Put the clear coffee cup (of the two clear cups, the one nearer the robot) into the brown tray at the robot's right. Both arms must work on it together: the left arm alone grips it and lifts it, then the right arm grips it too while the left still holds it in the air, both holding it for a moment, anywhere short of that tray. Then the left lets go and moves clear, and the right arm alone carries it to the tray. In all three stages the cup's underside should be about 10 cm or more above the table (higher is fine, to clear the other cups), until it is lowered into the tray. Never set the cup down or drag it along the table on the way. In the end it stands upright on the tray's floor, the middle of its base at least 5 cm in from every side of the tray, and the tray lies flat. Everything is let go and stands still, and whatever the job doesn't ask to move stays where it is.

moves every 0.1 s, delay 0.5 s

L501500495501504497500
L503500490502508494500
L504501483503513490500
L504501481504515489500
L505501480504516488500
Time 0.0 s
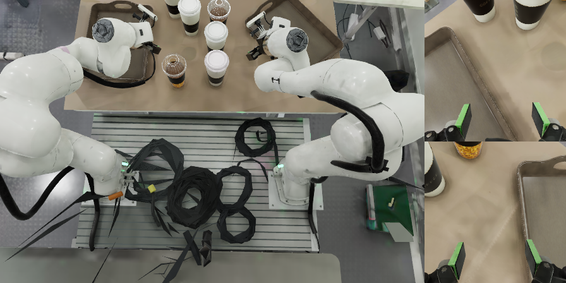C575 R547750423482585550580483558082e592640299 L434747426518586548584512447083e386640301

L506501480504516488500
L507501480504516487500
L506502481504516487500
L506503482504516488500
L507503482504516488500
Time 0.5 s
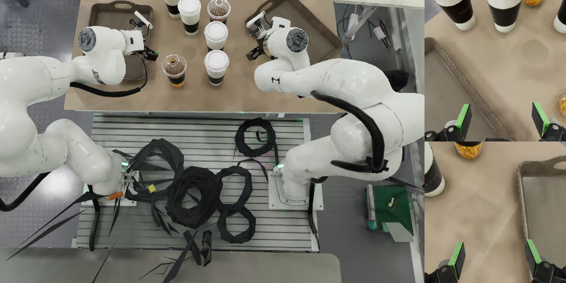C575 R547750423482585550580483558082e592640299 L436748420538580547573505432083e370642302

L507503482504516488500
L508503482504516488500
L507503482504516488500
L507504483504516489500
L504502491503510493500
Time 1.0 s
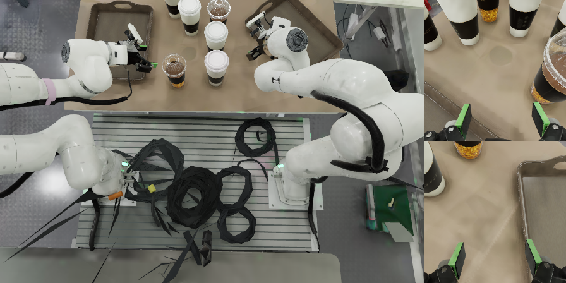C575 R547750423482585550580483558082e592640299 L440749410566566536550497414083e339657306

L504502494502507495500
L506502492502508495500
L506502490502509493500
L502501495502507494500
L502501494502506496500e496507502
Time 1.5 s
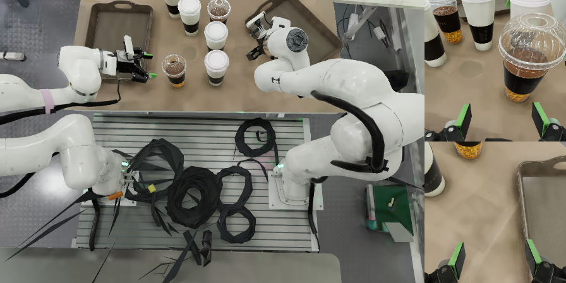C575 R547750423482585550580483558082e592640299 L443751400586547518522496403083e319678307

L503501494502506496500e498506505
L504501494501506495500
L504502495501506495500
L502500498501503497500
hold
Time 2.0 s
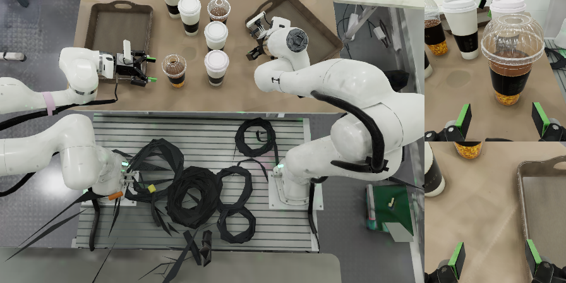C575 R547750423482585550580483558082e592640299 L445752396592540508509499400083e315686309

hold
hold
hold
L510506500
L521513500
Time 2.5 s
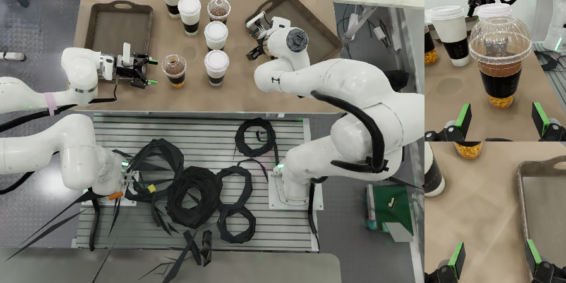C575 R547750423482585550580483558082e592640299 L447752394594534502502500400083e313689312

L531517501
L530514503
L520509503
L514507502
L512505501
L513506501
L512505502
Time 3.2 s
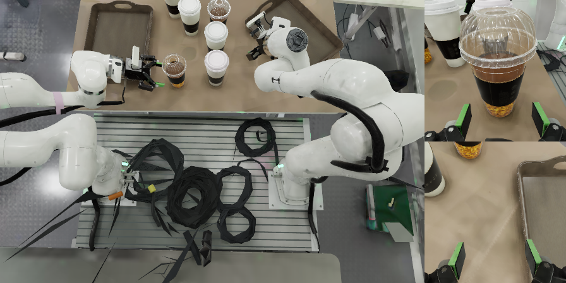C575 R547750423482585550580483558082e592640299 L455757393594535502502500400083e314691321

L509504502
L508503501
L507503500
L508503501
L507503502
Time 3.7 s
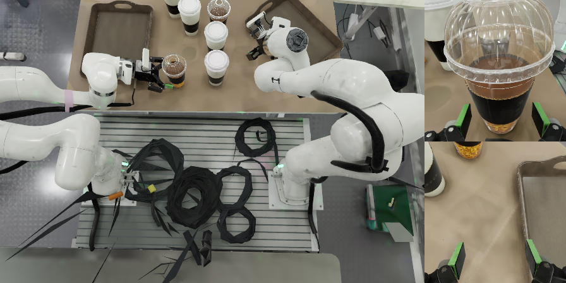C575 R547750423482585550580483558082e592640299 L463761394594535502502500400083e316695332

L504502501500500499460
L501501501500500499460
L499500500500500500460
L500500500500500500460
L500501499500501500460
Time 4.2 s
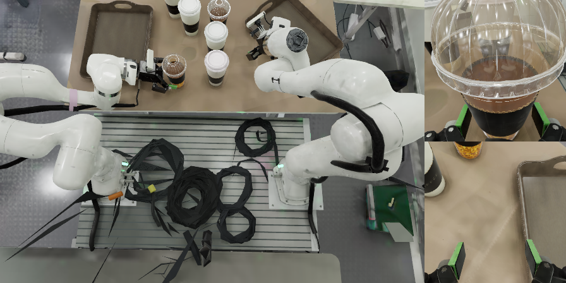C575 R547750423482585550580483558082e592640299 L466762394594535502502500400083e317696336

L500501500500500500460
L500501500500500500460
hold
hold
R496488497501496503500 L501486500
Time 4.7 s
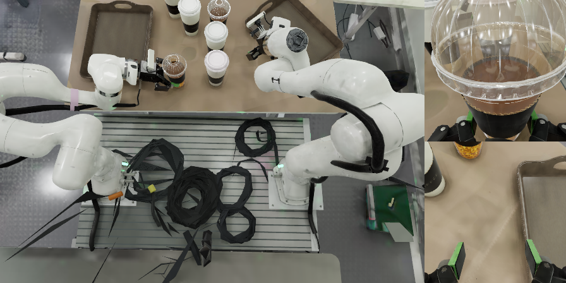C575 R547750423482585550580483558082e593640299 L467762394594534502502500400064e318697337

R492475495501492506500 L501471500
R487459490502488510500 L503451500500501500490
R484454487502485511500 L504444501
R480452488502484512500 L511441504499502500490
R478454489501485512500 L516443506
R476455491502485512500 L525447510
R474456490502484512500 L529449513
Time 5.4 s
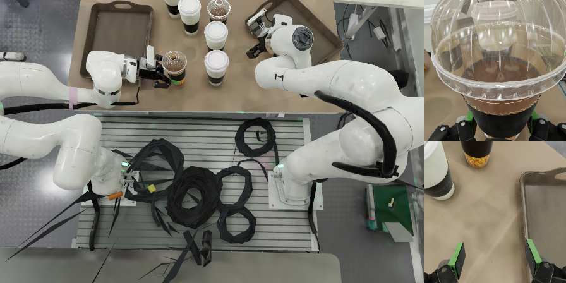C575 R544742422474582550576486564082e599640296 L467754394594534503503501400064e318693335

R478464491502484512500 L531462512
R482470493502484512500 L528472512500501500490
R483476495503485512500 L526482512
R481474495503485512500 L528482513
R482475495502485512500 L532485515499501500490
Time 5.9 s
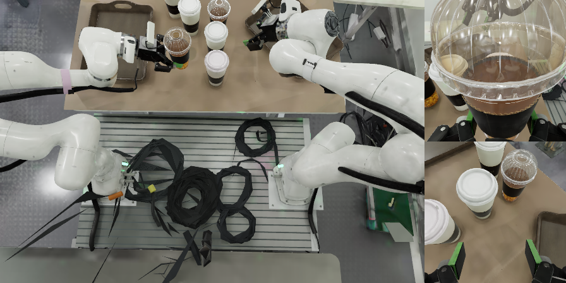C575 R533718416445572542557496582082e620646290 L475725397594534501501500400064e323681332

R485478495502485511500 L531489514
R492487498501490508500 L520494510
R494491499501493506500 L514496508
R494493498502493505500 L513497507
R494491498501493506500 L516496508
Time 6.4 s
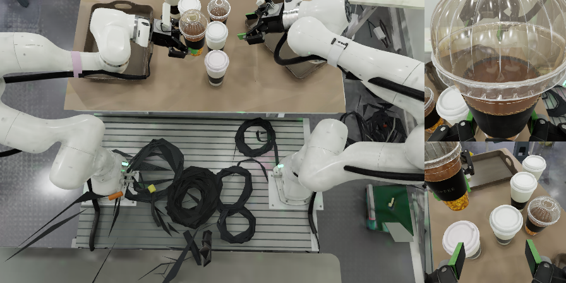C575 R523703413422556527533501594082e636652298 L489713403594534500500500400064e333674342

R496493499501494505500 L516497506
R497495499501495504500 L510498505
R497495499500495504500 L507498504
R498496500500495504500 L507498504
R498495500501495504500 L508498504
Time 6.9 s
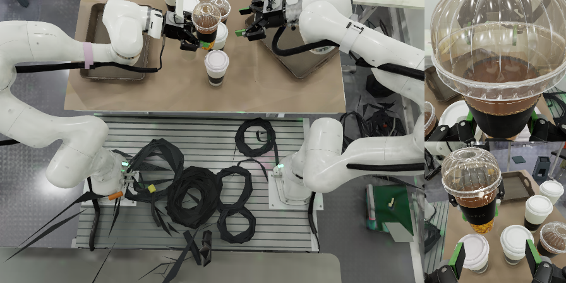C575 R518697411412545514516501599082e643657307 L499710408594534499499500400064e342672350

R497496499501495504500 L508499504
R497496499501495505500 L508499503
R499497500501497503500 L506499502
R500498500 L503498502
L501498501
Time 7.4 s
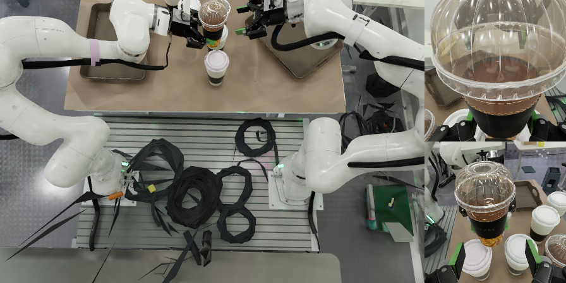C575 R517694411408539506507501600082e646660312 L504710410594534499499500400064e346671353

hold
hold
hold
hold
hold
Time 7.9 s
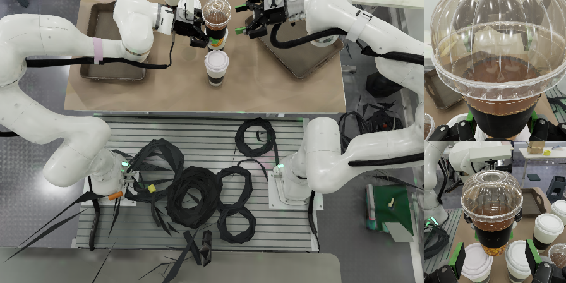C575 R516693410406534502502500600082e648663316 L506710411594534499499500400064e348671355

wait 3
R489503500
R477507500
R469509501
R473509502
R482505503
R490503503
R490503502
R489503502
R489503502
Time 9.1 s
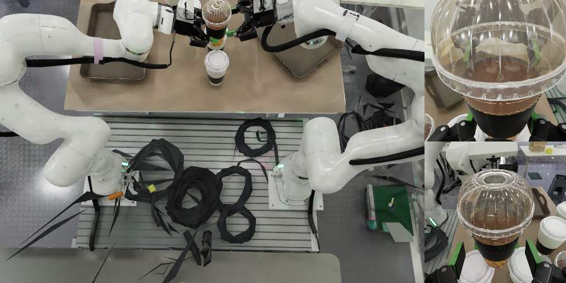C575 R507696409407535502502500600082e645661320 L506709411594534499499500400064e349671355

R491502502
R492502502
R492502502
R492502502
R495501502500500501460
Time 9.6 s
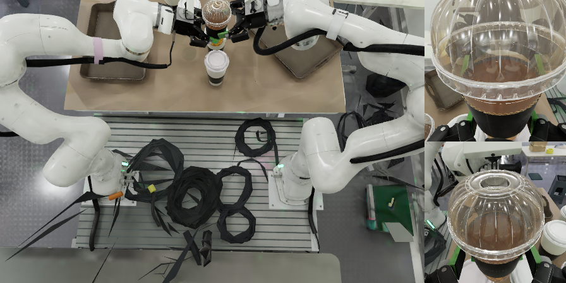C575 R501698410406535502502500600082e642661325 L506709411594534499499500400064e349671355

R499500501500500501460
R500500500500500501460
R499500499500500501460
R499500499500500501460
R500500499500500501460
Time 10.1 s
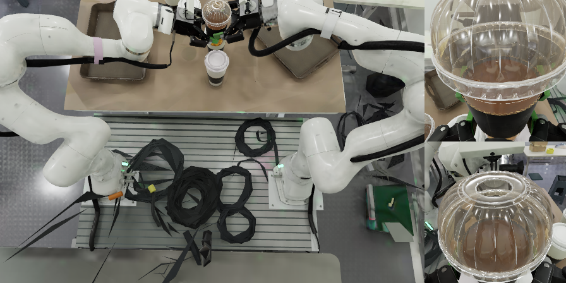C575 R498699410406535502502500600081e640660328 L506709411594534499499500400064e349671355

hold
hold
hold
hold
hold
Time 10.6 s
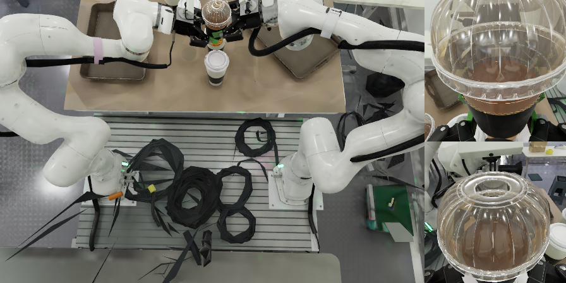C575 R498699410406534502502500600073e640661328 L506709411594534499499500400064e349671355

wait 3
L499500500500501500520
L499500500500501500520
L497499501500501500520
R501498502 L495500501500500500512
R501496502 L482498500
R501497501 L471494499
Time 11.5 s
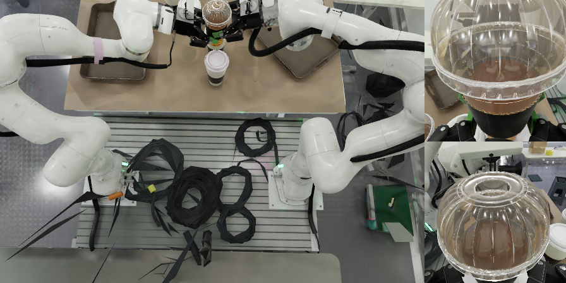C575 R498699410406534502502500600073e641661328 L506709411594534499499500400064e348671355

L462492499
L463493497
R508498504 L466492497
R516498508 L466492498
R527499514 L468493498
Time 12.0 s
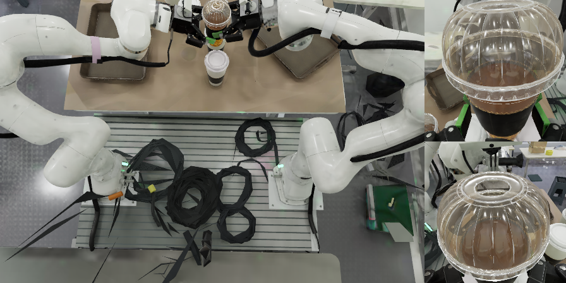C575 R498700410406534502502500600073e641661329 L503707411594534499499500400083e346671352

R531500515499501500490 L472495498
R531500516 L480497498
R530501515 L484499498
R530501516500500500490 L491502498
R531502517500501500490 L496503498
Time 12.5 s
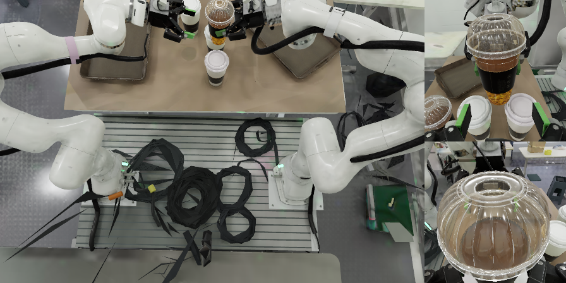C575 R502700413406534503503500600073e642661327 L485700412594534499499500400083e335671340

R531503515 L500504499
R531504515500501500490 L500504499
R530504516 L499504500
R530505516 L499504500
R530506515500500500490 L499504500
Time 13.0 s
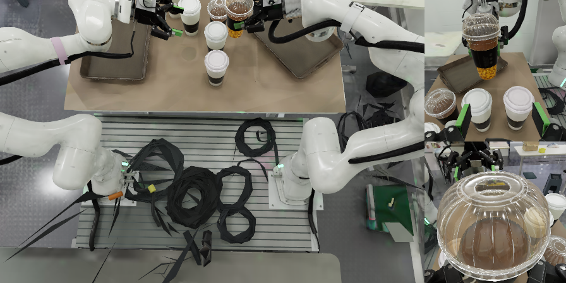C575 R518701421406534504505500600073e646663323 L477698411594534499498500400083e330672333

R530506516500501500490 L499504500
R530507515 L499503500
R530508515500501500490
R530510516
R529511515501501500490
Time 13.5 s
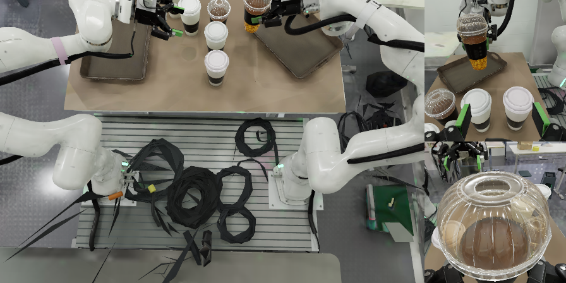C575 R534704430406534506507500600073e650666321 L477698411594534498498500400083e330672333

R528513515
R527514515500501500490
R526516515
R526516515
R525519514500500500490
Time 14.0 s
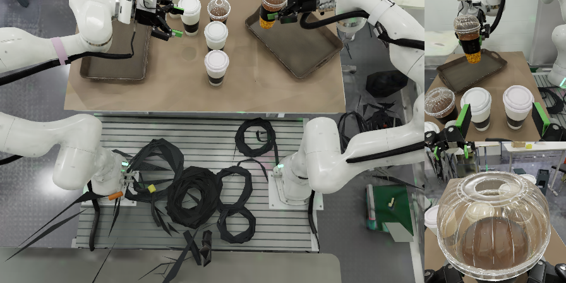C575 R550709438406534509509500600073e652669321 L477698411594534498498500400083e330672333

R525521514500501500490
R522523512
R521524512500501500490
R518527511
R517529510
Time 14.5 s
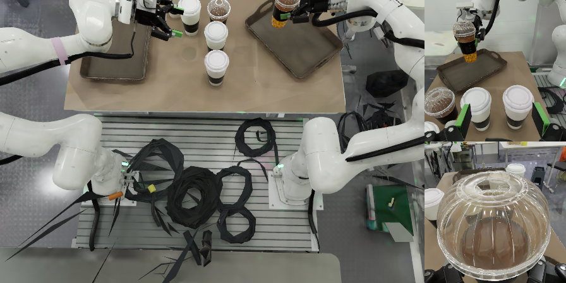C575 R566719446407534510511500599073e655674324 L477698411594534498498500400083e330672333

R513530507500501500490
R511527506
R506518504
R503514503
R502513503
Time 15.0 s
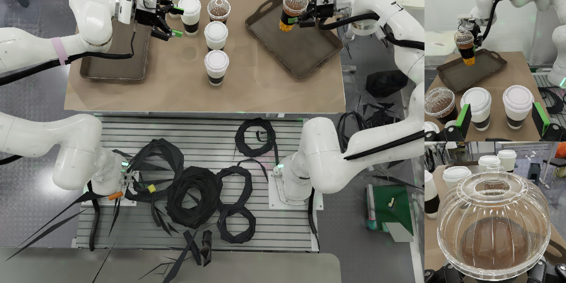C575 R575731451407534512513500599073e658680328 L477699411594534498498500400083e330672333

R502514502500501500490
R503511502
R502508501
R501507500
R501507501
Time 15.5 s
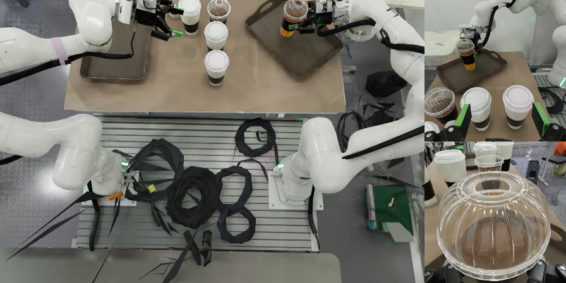C575 R579743453407534513514500599073e660686331 L477699411594534498498500400083e330672333

R502507501
R502506501
R501504502
R501504501
R501504501
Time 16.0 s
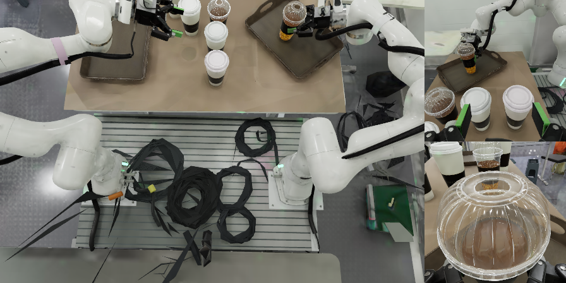C575 R579749453407534514515501599073e661689332 L477699411594534498498500400083e330672333

R501504501
R501504501
R502504501
R502504501
R502504501
R502504501
R502504501500501499514
R502503501500501499510
R507502500500501499510
R511499498
R523492496
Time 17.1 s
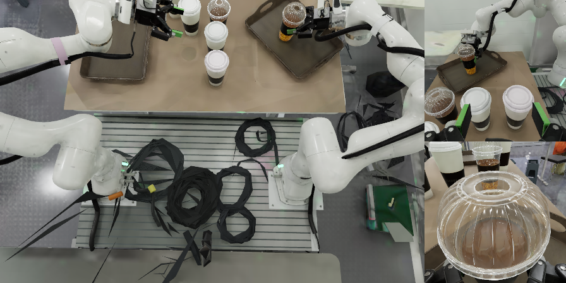C575 R580750453407533514515500599073e662690332 L477699411594534498498500400083e330672333

R531487495
R535483494
R532482493
R533470494
R536459494
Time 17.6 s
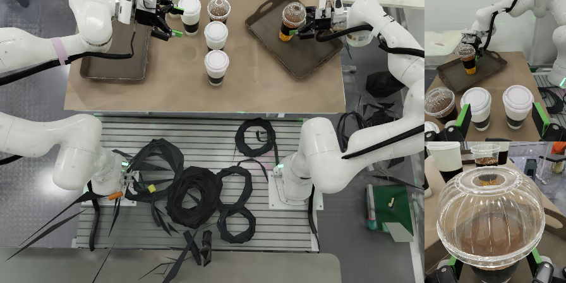C575 R582750453407534515516500599083e662690331 L477699411594534498498500400083e330672333

R530451494
R520452495
R506473499
R502493500
R500504499
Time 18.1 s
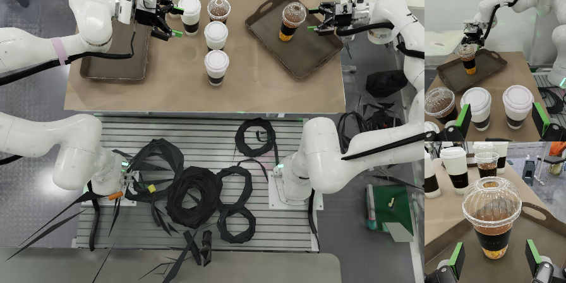C575 R600739451407533515516500599083e663688324 L477699411594534498498500400083e330672333

hold
hold
hold
hold
hold
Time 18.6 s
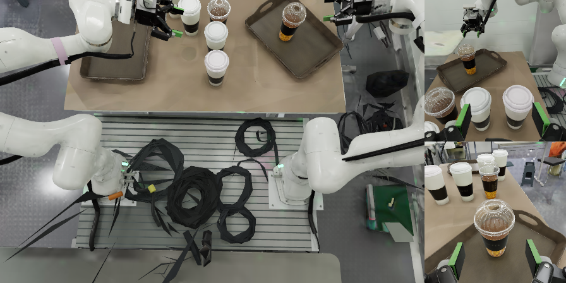C575 R606724449407534514515500599083e662683321 L477699411594534498498500400083e330672333

hold
hold
hold
hold
hold
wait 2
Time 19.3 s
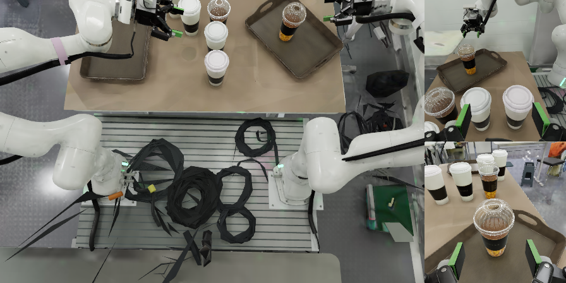C575 R607724449407534515516500599083e662683321 L477699411594534498498500400083e330672333

hold
hold
hold
hold
hold
